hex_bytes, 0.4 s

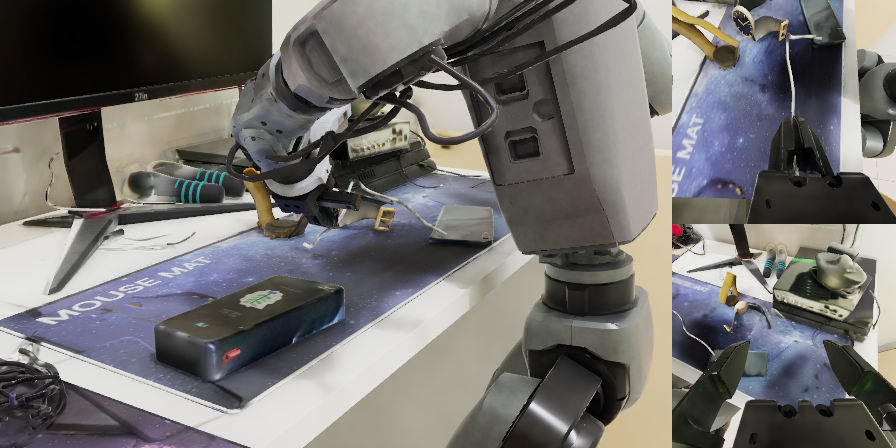R 201 100 1104, -79 60 12, 19 4 98, 82. L -8 211 764, 30 70 64, 91 0 -42, 2. Camera 278, 0 27 96, 100 0 0

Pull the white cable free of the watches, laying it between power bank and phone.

80080080080080080000077280C87881A7907E6FFF
